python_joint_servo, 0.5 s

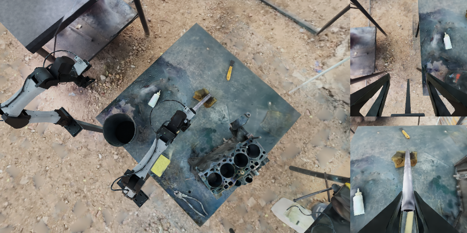R joints 9 116 104 -36 6 7, 547 -241 191, 68 0 -74, 0 -100 0, 22. L joints -3 76 83 -64 -1 -2, 324 299 263, 53 0 -85, -1 -100 0, 74. Camera 377 -316 1249, 11 11 -99, 70 -72 0
right.servo_j([0.157, 2.030, 1.820, -0.625, 0.107, 0.117])
right.gripper.move(0.022)
left.servo_j([-0.045, 1.334, 1.442, -1.120, -0.020, -0.032])
left.gripper.move(0.074)

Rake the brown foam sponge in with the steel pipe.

right.servo_j([0.343, 1.899, 1.618, -0.729, 0.329, 0.478])
right.gripper.move(0.000)
left.gripper.move(0.073)
